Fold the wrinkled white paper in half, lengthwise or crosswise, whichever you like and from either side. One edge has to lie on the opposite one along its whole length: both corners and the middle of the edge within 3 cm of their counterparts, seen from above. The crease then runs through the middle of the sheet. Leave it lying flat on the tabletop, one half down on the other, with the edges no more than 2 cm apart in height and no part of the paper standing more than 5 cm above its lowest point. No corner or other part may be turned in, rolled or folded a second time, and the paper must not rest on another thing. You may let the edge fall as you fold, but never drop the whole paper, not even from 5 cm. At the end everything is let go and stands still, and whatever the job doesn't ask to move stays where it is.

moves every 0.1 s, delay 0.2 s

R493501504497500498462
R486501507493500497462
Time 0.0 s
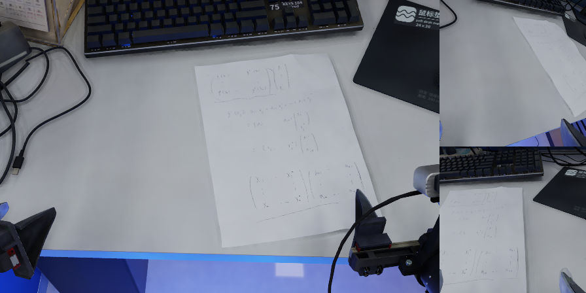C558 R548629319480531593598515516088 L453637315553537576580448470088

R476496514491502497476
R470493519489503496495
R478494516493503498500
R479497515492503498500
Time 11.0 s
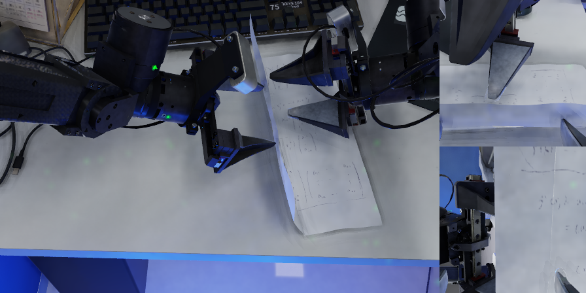C558 R518631352406533511533594500084 L517644347592538510513495401088

R537499500499500490500 L521504506499498502500
R536498499499499490500 L521507509499498504500
R535497499499499490500 L520510509499498505500
R536497499499499489500 L521517510499498507500
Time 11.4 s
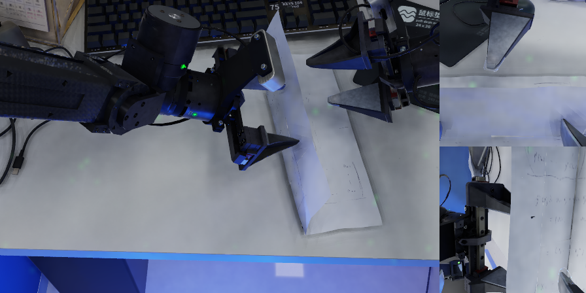C558 R533626354411543512544590503086 L526645349591540510513495401088

R536496500499499489500 L523523511498498509500
R523499498498499492500 L514518508498497508500
R517499496497499493500 L508521507499498509500
R517498497497499492500 L508524510500498510500
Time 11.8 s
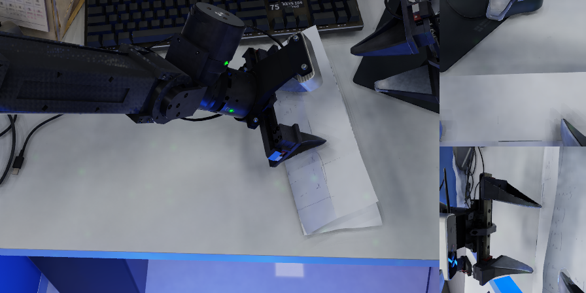C558 R546623356416553514554584505086 L534652351587548509514493401088

R515497498498499493500 L504527509499498509500
R512499497498499495500 L500526505499499508500
R506501496497499496500 L498516505500499505500
R504501496497500497500 L498509504501498503500
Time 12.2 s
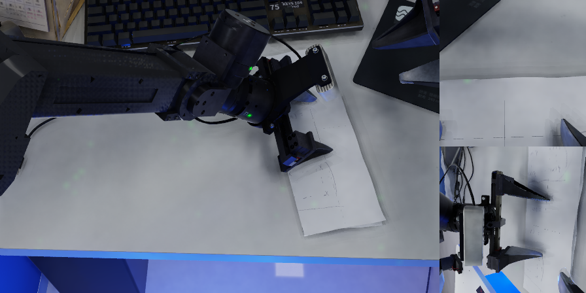C558 R551621357420558514559580506086 L536659353583555509515494401088

R503502497497500498500 L496507502500498502500
R502503497497500498500 L495505503500497502500
R501503496497500498500 L490491502500497503500
R501504496497500499500 L485477501499498504500
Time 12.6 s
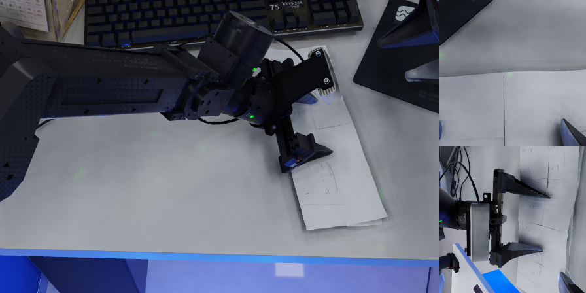C558 R552621357421560513561579507086 L537660354582556509514495401088

R501503496 L486478501499498504500
R500503497 L485472502501498503500
R500502498 L482470499501499504500
R500502499 L480467500501499504500
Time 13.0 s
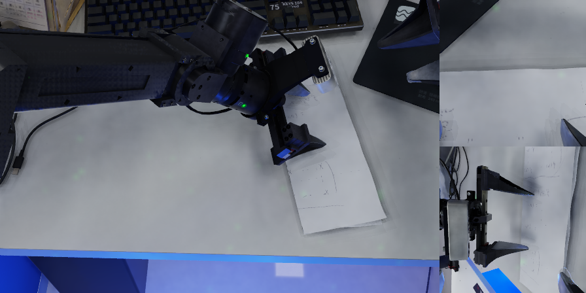C558 R552621356421561512561579506086 L532654353580559508515493401088

L485476502501499503500
L486483500500499503500
L486484499500499503500
L486481500
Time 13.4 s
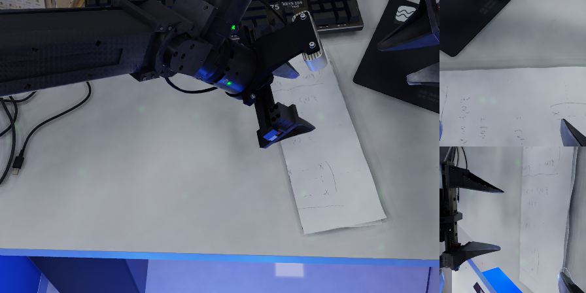C558 R552621356421561512562579505086 L527645353578562508515494401088

L488484501
L490489501500498502500
L492492500
L493491501
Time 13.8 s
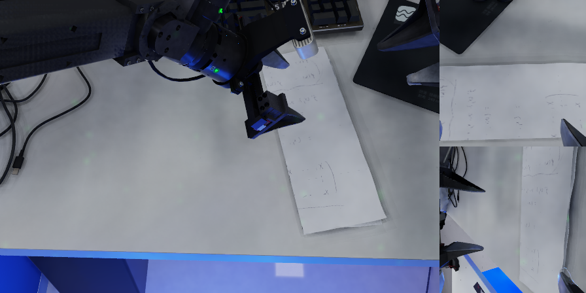C558 R552621356421561512562579505086 L523639352577563508516494401088

L493489502
L493489502501499501500
L493490502
L494493502
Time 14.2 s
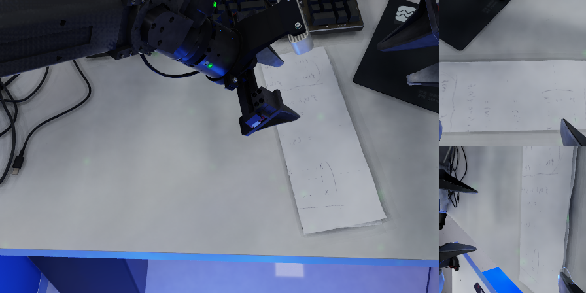C558 R552621356421561512562579505086 L521637352577564508516493402088

L496494502
L498495502
L499495501
L499496501
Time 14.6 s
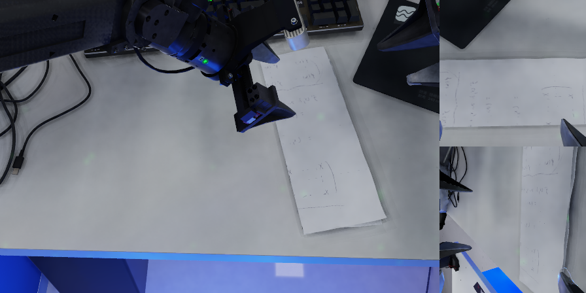C558 R552621356421561512562579505086 L520636352576564508516493402088

L499496502
L499497502
L499498501
L499498501
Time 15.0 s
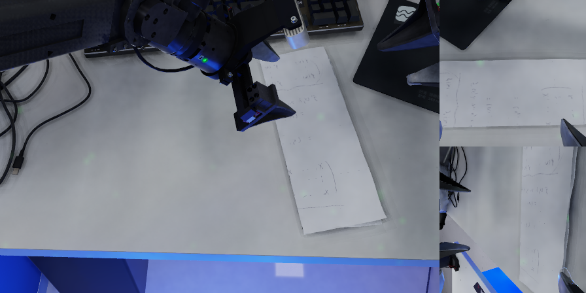C558 R552621356421561512562579505086 L520635352576564508516493402088

hold
hold
hold
hold
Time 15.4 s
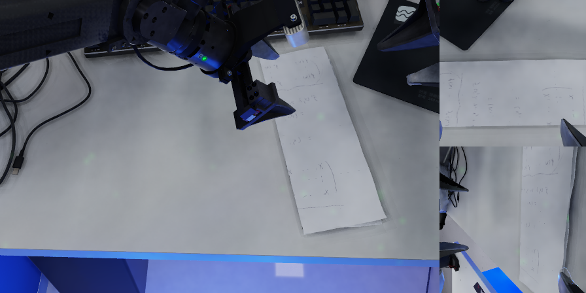C558 R552621356421561512562579505086 L520634352576564509517494402088

hold
hold
hold
hold
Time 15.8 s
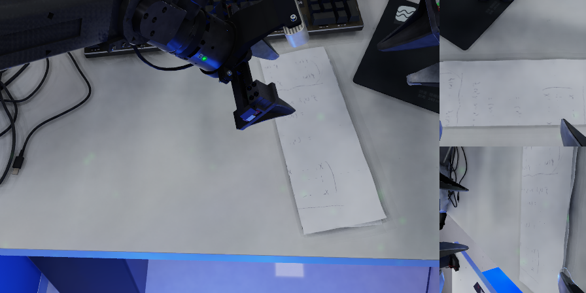C558 R552621356421561512562579505086 L520634352576564509517494402088

hold
hold
hold
hold
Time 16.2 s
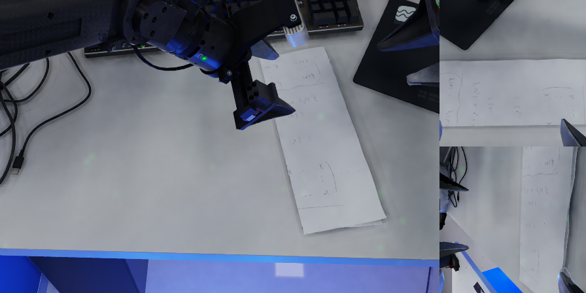C558 R552621356421561512562579505087 L520634352576564509517494402088

hold
hold
hold
hold
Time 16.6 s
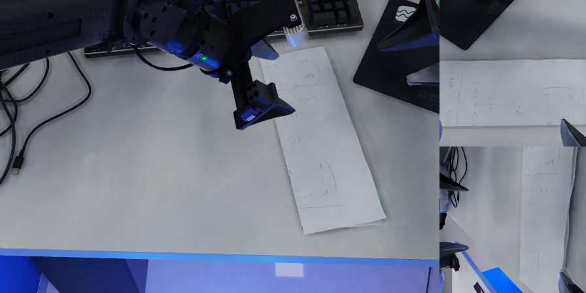C558 R552621356421561512562579505087 L520634352576564509517494402088

done
